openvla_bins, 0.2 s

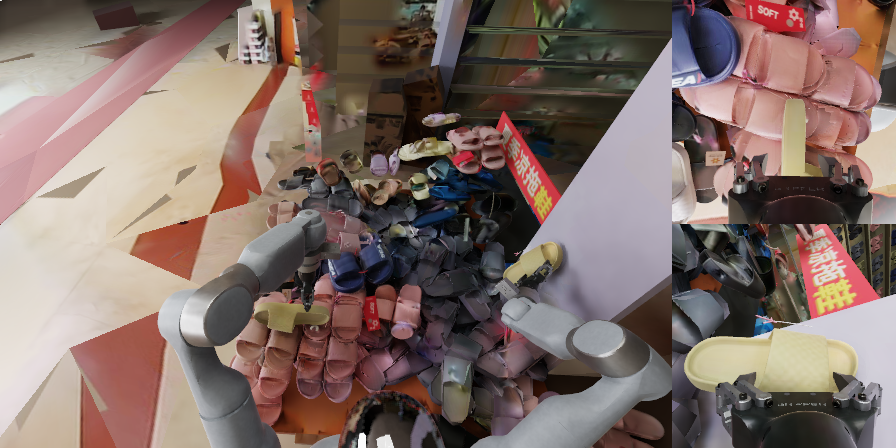R 712 154 1133, 61 -39 69, 38 -62 -69, 95. L -90 241 1000, -6 75 66, 10 66 -74, 64. Camera 1263, 1 -69 -72

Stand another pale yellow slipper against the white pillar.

128 129 129 128 128 128 243 132 138 136 129 128 129 161
